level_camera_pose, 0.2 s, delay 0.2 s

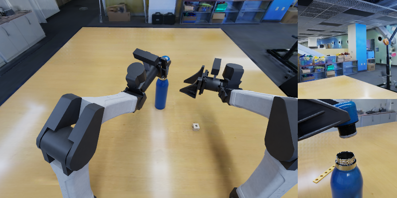R 175 419 482, -90 8 43, 43 3 90, 74. L 74 310 527, 55 -33 76, 82 2 -58, 40. Camera 617, 0 73 69, 100 -1 0
R544605371410508543543503590074 L519577382555467576582502442040

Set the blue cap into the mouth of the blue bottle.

R544605371410508542543503590074 L518584382555472579582501443000
